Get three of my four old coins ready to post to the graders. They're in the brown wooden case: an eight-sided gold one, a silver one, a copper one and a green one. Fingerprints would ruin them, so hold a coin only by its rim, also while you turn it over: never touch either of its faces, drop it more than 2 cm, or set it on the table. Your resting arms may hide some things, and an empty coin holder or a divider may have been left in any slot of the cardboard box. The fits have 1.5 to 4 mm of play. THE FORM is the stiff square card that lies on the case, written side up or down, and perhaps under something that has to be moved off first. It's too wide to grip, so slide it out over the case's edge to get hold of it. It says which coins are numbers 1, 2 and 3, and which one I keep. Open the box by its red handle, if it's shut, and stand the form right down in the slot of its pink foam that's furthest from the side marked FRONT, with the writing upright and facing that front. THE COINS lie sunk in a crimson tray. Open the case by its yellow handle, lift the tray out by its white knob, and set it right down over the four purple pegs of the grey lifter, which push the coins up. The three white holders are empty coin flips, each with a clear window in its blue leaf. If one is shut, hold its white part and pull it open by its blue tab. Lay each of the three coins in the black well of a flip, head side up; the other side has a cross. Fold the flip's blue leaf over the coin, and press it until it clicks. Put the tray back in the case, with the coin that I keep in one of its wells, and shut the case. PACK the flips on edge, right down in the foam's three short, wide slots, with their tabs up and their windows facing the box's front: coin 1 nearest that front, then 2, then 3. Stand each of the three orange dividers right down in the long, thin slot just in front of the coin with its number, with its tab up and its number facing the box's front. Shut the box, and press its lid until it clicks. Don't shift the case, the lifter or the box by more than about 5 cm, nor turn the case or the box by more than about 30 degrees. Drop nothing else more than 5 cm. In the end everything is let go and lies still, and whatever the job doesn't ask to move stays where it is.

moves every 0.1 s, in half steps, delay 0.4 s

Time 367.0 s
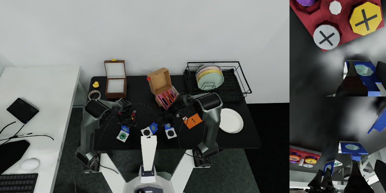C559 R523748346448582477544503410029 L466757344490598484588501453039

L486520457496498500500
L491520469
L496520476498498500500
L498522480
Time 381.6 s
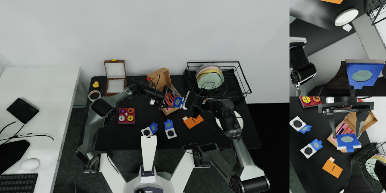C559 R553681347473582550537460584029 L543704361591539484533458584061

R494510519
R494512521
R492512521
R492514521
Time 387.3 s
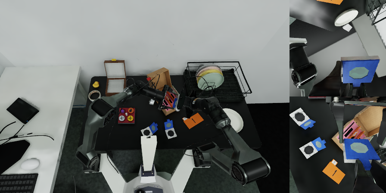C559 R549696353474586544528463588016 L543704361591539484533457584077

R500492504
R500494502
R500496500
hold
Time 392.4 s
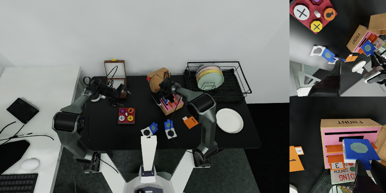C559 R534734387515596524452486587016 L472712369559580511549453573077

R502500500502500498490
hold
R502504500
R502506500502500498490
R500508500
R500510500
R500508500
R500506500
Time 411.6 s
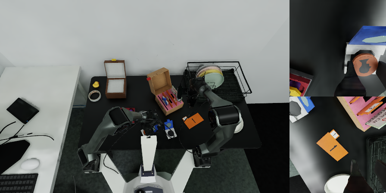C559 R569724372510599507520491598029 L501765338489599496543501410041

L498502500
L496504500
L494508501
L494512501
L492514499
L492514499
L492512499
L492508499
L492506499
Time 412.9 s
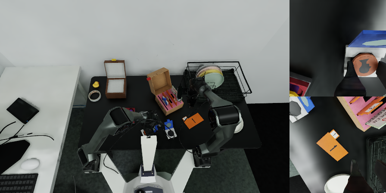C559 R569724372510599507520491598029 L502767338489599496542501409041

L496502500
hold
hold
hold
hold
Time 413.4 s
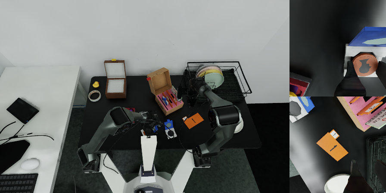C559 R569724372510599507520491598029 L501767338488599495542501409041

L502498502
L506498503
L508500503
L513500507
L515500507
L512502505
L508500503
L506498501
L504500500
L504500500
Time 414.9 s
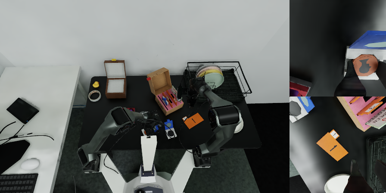C559 R569724372510599507520491598029 L503768339489599496542501409041

L500500500500502500514
L500500500500502500512
L500500500500502500507
hold
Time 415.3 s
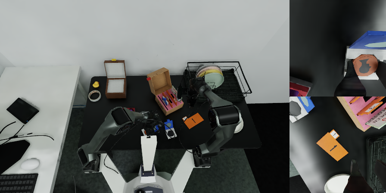C559 R569724372510599507520491598029 L503768339489599496542501409041

hold
hold
hold
hold
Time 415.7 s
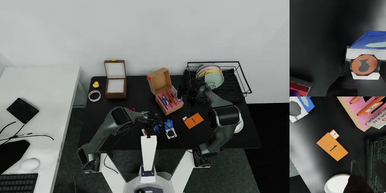C559 R569724372510599507520491598029 L503768339489599496542501409052

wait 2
R508488499504508502500 L504480502
R516474499511516505500 L508460503502500498500
R526458500519526508500 L523428512505500491500
R532446501523532512500 L540404522510500483500
R530450501523532512500 L549400526512500479495
R528456501521528510500 L549406526514500477495
R524462500517526509500 L544414522514500479490
R516472501513518507500 L534436515510500483490
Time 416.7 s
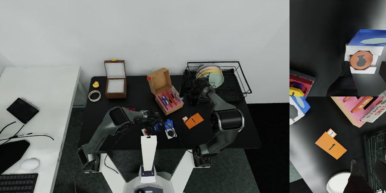C559 R573718372508599515532484593029 L505760341491600498542502409052

R516472501513518507500 L532434515510500483493
R518468500515520507500 L534428515510500481500
R522464502517522509500 L538416517512500479500
R516472503513518507500 L531428513510500481500
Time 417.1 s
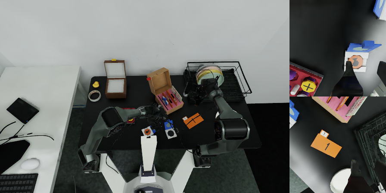C559 R577711373506597524546476586029 L512746345503600505542504409040

R512476503511516505500 L529426511510500481500
R512478501511514505500 L529422511510500481500
R514474503512516505500 L533410513512500479500
R510480503511512505500 L527426510510500481500
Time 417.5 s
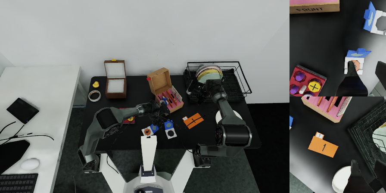C559 R580706373506595531555471578029 L517736348512599511542505410039

R504490504506508503500 L527426508508500481500
R500496502 L529420507508500481500
L531416507510500481500
L531454507503500490500
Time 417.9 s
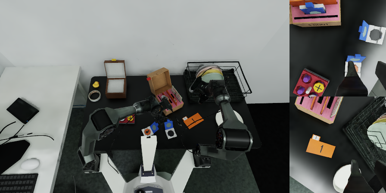C559 R583702373506593536561468572029 L521724351520596517543507410039

L530498503498500498500
L520544498491500509500
L509576491487500515500
L503586488486500517500
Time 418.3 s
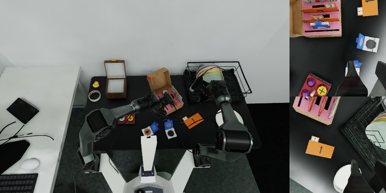C559 R583702373506593536563468571029 L525714353528594521543508410039

L503562490489500511500
L501560488489500511500
L499566486487500513500
L497578484485500515500
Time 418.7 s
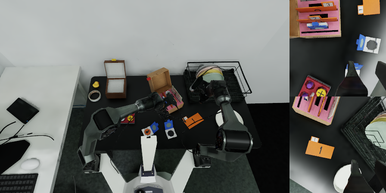C559 R583702373506593537563468571029 L526724353520597516542506409039

L497562486489500513500
L497562486489500511500
L499566486489500511500
L499568486489500513500
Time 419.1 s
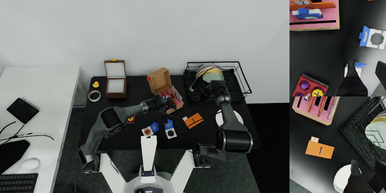C559 R583702373506593537563468571029 L524736352511599510541505409039

L499574486491500509500
L503574490493498507500
L507564493
L510554495
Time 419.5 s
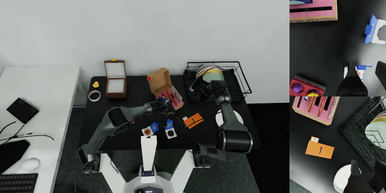C559 R583702373506593537563468571029 L523748350503600504541503409039

L514530497
L514510499501500494500
L503494494
L495486492
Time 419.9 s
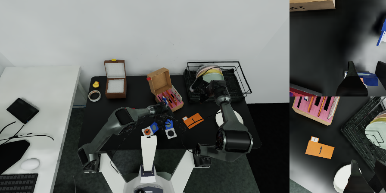C559 R583702373506593537563468571029 L521759349497600500541502409039

L483480488
L477472486
L470474485501496494500
L468478483501496494500
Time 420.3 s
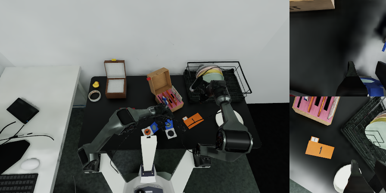C559 R583702373506593537563468571029 L521761349497600501540502409039

L462486481
L456492480
L448502479
L444510477
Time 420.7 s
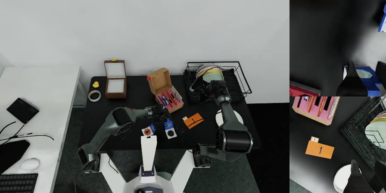C559 R583702373506593537563468571029 L516757345498600501540502408039

L450520478
L458524484502498496500
L471522489
L479520494
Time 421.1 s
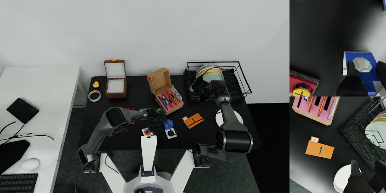C559 R583702373506593537563468571029 L507757341498600501540501408039

L488518497
L492516499
L492516499
L492512499
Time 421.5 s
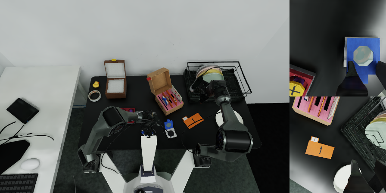C559 R583702373506593537563468571029 L500762338498600500540501409039

L492516501
L494518501
L496516500
L496514500
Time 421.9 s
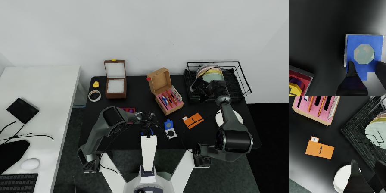C559 R583702373506593537563468571029 L499764337499600501540501409039

L496512500
L496512500
L496510500
L496510500
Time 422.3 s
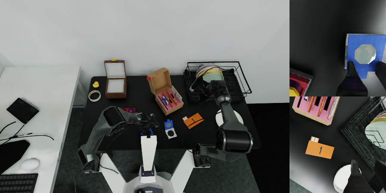C559 R583702373506593537563468571029 L499766337499600501540501409039

L496510500
L496510500
L496508500
L496504500
L496504500
L496504500
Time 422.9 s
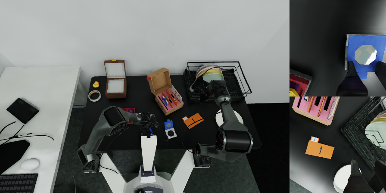C559 R583702373506593537563468571029 L499766337500600501541501409039

L496504500
L496502500
L496502500
L496504500
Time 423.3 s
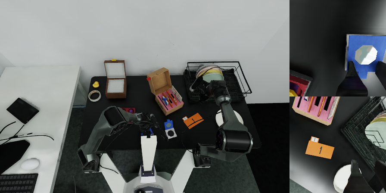C559 R583702373506593537563468571029 L499766337500600502541501409039

L496502500
L496504500
L496504500
L500494502
L506484503
L521474508500500502540
L535464515500500500540
L537464515500500500526
L529472509498498500507
L522480504
L520484500
L520484500
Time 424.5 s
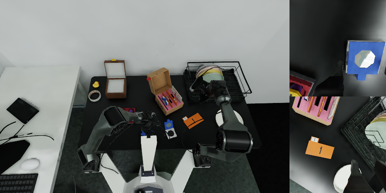C559 R583702373506593537563468571029 L503763340501600502541502409077

L522484500
L520486498
L514488495
L511488493
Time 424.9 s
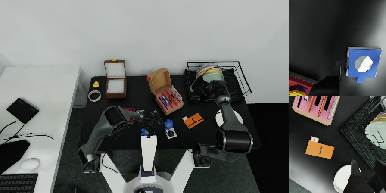C559 R583702373506593537563468571029 L505762342500600502541502409077

L509490493
L509490493
L509490493
L507490493
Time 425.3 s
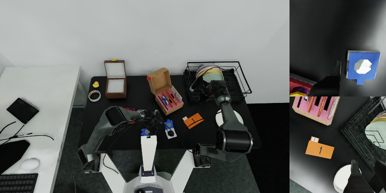C559 R583702373506593537563468571029 L506761342500600502541502409077

L506492497
L504494500
L502494502
L502496502
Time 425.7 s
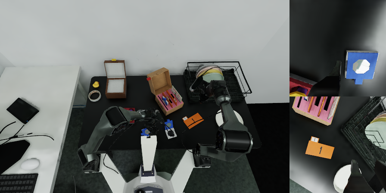C559 R583702373506593537563468571029 L507761342500600501541501409077

hold
hold
hold
hold
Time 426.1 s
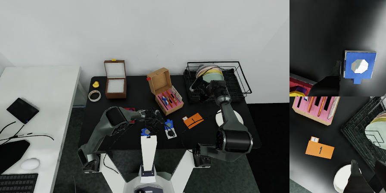C559 R583702373506593537563468571029 L507760342500600501541501409077

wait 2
L500510500
L500520498500502502500
L500530498
L498536498
L498534500
L500528502
L500526502
L500526502
L500526502
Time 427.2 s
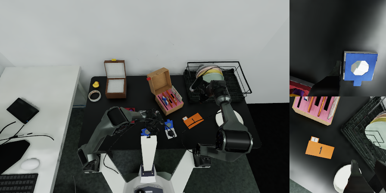C559 R583702373506593537563468571029 L507764341499600500541501409077

L500524502
L500520502
L500516502
L500512502
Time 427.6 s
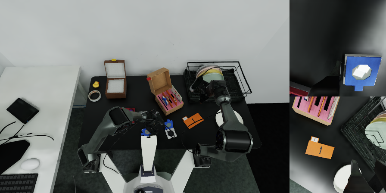C559 R583702373506593537563468571029 L507766341499600500541501409077

L500510502502502500492
L498510502502502500492
L498510502502502500485
L498510500502502500485
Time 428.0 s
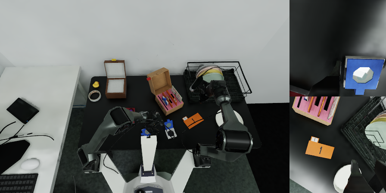C559 R583702373506593537563468571029 L507768341499600500541501409077

L496506498500502500485
L496506498500500500485
L496506498500500500492
L496504498500500500492
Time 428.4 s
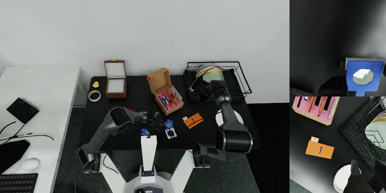C559 R583702373506593537563468571029 L507768341500600501541501409062

L496504498500500502492
L496504498
L496504498
L498504500
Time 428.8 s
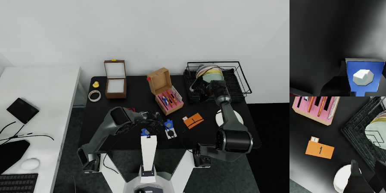C559 R583702373506593537563468571029 L508768341500600501541501409062

L498504500
L498504498
L498504500
L498504500
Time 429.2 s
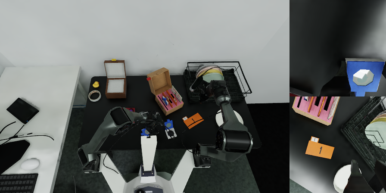C559 R583702373506593537563468571029 L507768341500600502541502409062

L498504500
L498504498
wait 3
R485490491502490502500 L498490500
R468480483506482503500 L498476500
R449468471511472505500 L498466498
R438462461511466505500 L498456500
R453474468506474503500 L500458500
R453474464507472505500 L509452505495492494490
R446470461509470505500 L515450511491484491490
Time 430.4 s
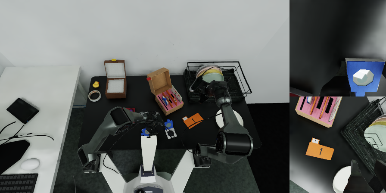C559 R579698371502591541559466573029 L507768341499600502541502409062

R453474466507474505500 L515452511491484489490
R449472465507472505500 L524444516487478485490
R444468461509468505500 L530436517482472484490
R455474466506474503500 L528438516487474485490
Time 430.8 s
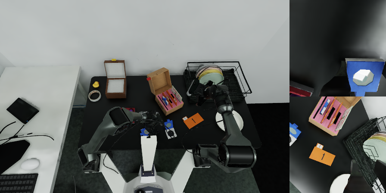C559 R570692366492588547547462579029 L506766340498600499543500410062

R449472465509472505500 L530434517484472483490
R442468463509470505500 L532430517480468482490
R455476470506474503500 L528436516484474483490
R460488480504478504500 L530432515482472482490
